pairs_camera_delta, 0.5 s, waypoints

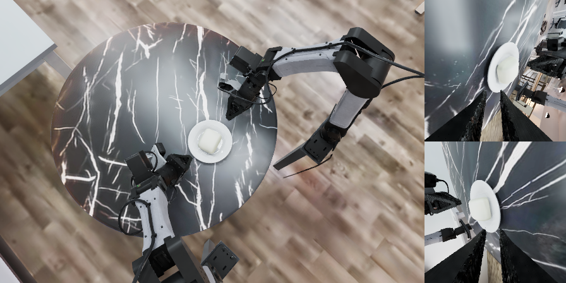R 63 -88 898, -50 69 53, 46 -31 83, 25. L -81 62 860, 50 -35 79, 46 -67 -59, 25. Camera 910, 0 -24 -97

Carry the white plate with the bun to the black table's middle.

R: position x=+0 y=+10 z=+31 rotation rx=-0.5 ry=-0.2 rz=+0.0 | L: position x=+7 y=+10 z=+33 rotation rx=-0.5 ry=+0.2 rz=-0.1 grip=-1
